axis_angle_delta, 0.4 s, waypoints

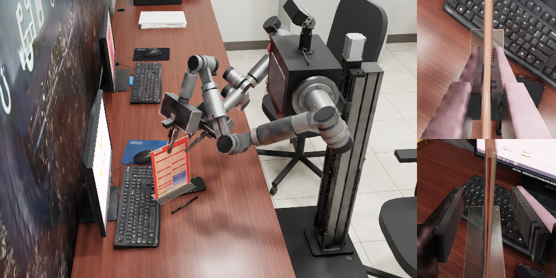R 433 138 270, 75 46 -47, 53 -85 1, 31. L 489 174 290, 32 20 -93, 53 -85 0, 5. Camera 502 1558 1272, -9 -82 -56, -99 11 0

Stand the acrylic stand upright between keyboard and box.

right position: -2.4 -1.5 2.0; gripper: 6.4
left rotation: 0.32 0.21 -0.92 0.1; gripper: 0.0
